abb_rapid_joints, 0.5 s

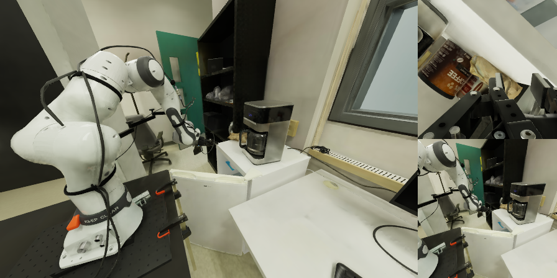R joints 54 46 -10 -109 -114 132 118, 586 379 201, 92 -9 -39, -18 76 -62, 35. Camera 224 -382 642, 34 84 -42, 91 -40 -7
MoveAbsJ [54.0,46.3,-9.7,-109.2,-114.0,131.8,118.0], vmax, fine, tool0;
g_MoveTo 35.3;

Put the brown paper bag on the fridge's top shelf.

MoveAbsJ [46.6,49.0,-7.0,-97.7,-114.9,138.7,130.3], vmax, fine, tool0;
g_MoveTo 35.5;
